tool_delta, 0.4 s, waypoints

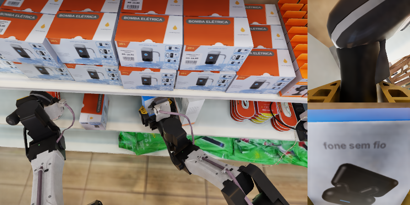R -2 666 349, -39 17 90, 92 0 40, 75. L -437 594 303, -73 29 62, -3 89 -46, 34. Camera 756, 0 88 47, 100 0 0

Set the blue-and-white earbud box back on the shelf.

R496494503501500500459 L482492502502491498466
